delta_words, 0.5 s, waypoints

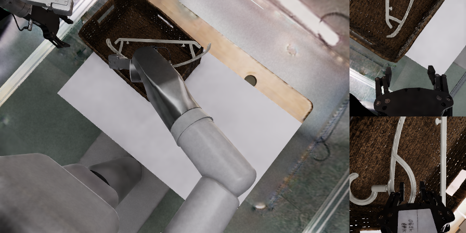R -70 817 294, -1 89 45, 0 -45 89, 29. L -330 694 328, 35 93 -4, -7 -2 -100, 69. Camera 900, 0 99 10, 100 0 0

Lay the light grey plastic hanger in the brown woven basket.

R left 1 up 16 near 8 tipaway 0 open 1 L tipaway 0 open 1
